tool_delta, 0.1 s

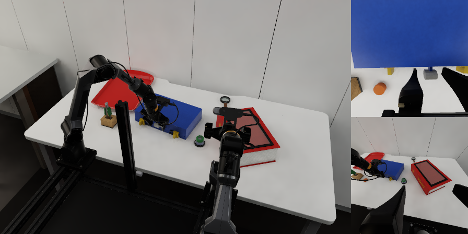R 186 702 788, 14 48 87, 99 2 -16, 100. L -80 941 1082, 12 97 22, 88 0 -48, 63. Camera 991, 0 63 77, 100 -1 0

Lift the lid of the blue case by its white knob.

L501497495500499499499
